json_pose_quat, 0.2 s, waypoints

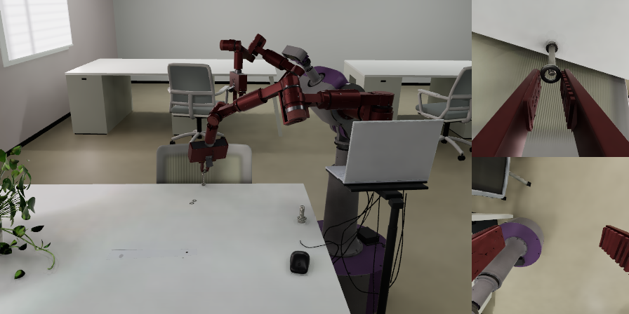R 289 -415 283, 2 3 -100, -5 -100 -3, 92. L 586 -40 90, 1 -48 -88, 100 2 0, 18. Camera 1087 1738 816, -32 -88 -34, -94 34 0
{"right": {"position": [0.289, -0.415, 0.283], "rotation": [0.017, -1.000, 0.023, -0.010], "gripper": 0.092}, "left": {"position": [0.586, -0.040, 0.090], "rotation": [0.176, 0.680, 0.691, -0.171], "gripper": 0.018}}

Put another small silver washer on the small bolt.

{"right": {"rotation": [0.016, -1.000, 0.023, -0.010]}, "left": {"position": [0.586, -0.047, 0.085], "rotation": [0.181, 0.680, 0.691, -0.167], "gripper": 0.004}}
